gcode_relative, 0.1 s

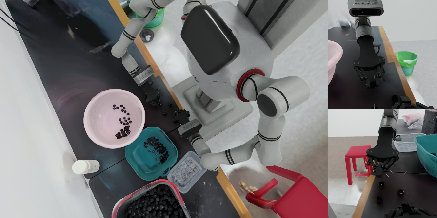R 224 -45 35, -15 82 -55, 99 17 -1, 15. L 164 31 54, -6 -88 -47, -100 7 0, 0. Camera 346 219 1046, -13 -22 -97, -86 50 0

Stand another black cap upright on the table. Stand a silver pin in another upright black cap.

T1 G91 G1 X1.2 Y1.1 Z0.5 A1.2 B-0.4 C0.0 S9.0
T2 G91 G1 X-0.7 Y-0.9 Z-0.3 A0.0 B0.0 C0.0 S0.0
